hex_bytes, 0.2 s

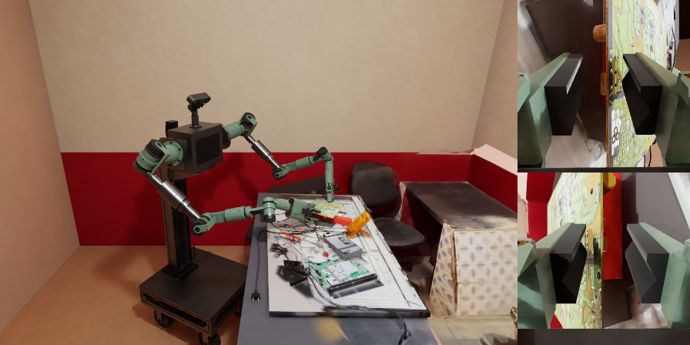R 298 801 1561, 77 44 46, -26 87 -41, 26. L 399 804 1723, -12 47 -87, -26 -86 -43, 25. Base. Head 0 40. Camera 874, 0 34 94, 100 0 0

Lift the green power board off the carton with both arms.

80F7B87DD800800800B8080D8427D9800800800BBD800800800800800
